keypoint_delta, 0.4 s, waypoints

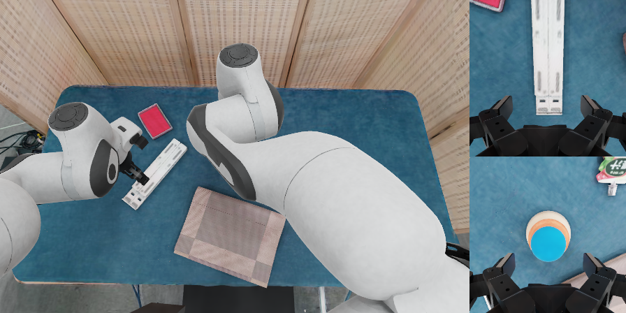R 9 701 342, 1 100 0, 67 0 -74, 85. L -299 746 245, 0 100 0, 81 0 -58, 85. Camera 873, 0 93 37, 100 0 0

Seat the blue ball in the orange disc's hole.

done
